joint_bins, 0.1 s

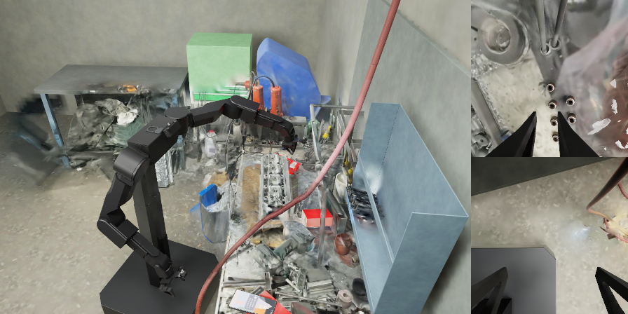R joints 23 8 -3 -79 -7 4 30, 313 -271 -328, 44 0 -90, 0 -100 0, 99. L joints 84 -56 -104 48 86 -11 -58, 658 562 55, 25 15 -96, -10 -98 -18, 23. Torso joints 12. Base. Camera 981 -1189 1214, -30 77 -56, 93 36 0

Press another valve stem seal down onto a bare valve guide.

128 128 128 128 128 128 128 253 124 128 133 128 125 128 127 62 128 128 128 128
